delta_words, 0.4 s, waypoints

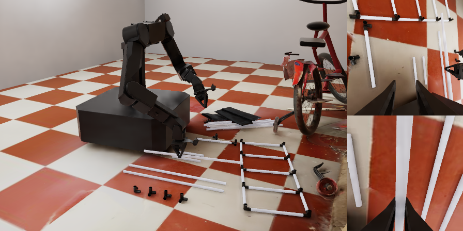R 35 794 1542, 4 100 -1, -31 0 -95, 12. L 195 624 1891, 27 76 -60, -38 -48 -79, 31. Base. Camera 878, 0 34 94, 100 0 0

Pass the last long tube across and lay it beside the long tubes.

R left 52 down 51 away 20 tipaway 1 cw 1 tipleft 1 close 12 L right 4 up 2 away 11 open 1 B500500499
